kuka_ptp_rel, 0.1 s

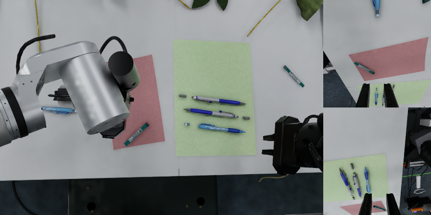R joints 0 -43 23 -129 -37 79 47, 168 -186 110, 3 22 -97, -99 12 0, 22. L joints -42 59 -57 -116 53 65 -59, 242 150 115, -2 -21 -98, 99 -11 0, 21. Camera 142 201 860, 14 -19 -97, -1 -98 19

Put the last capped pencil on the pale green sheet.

R: GRIP(22.4)
L: PTP_REL {A1 0.38, A2 0.69, A3 0.08, A4 0.35, A5 0.41, A6 -0.74, A7 0.87}
L: GRIP(22.4)
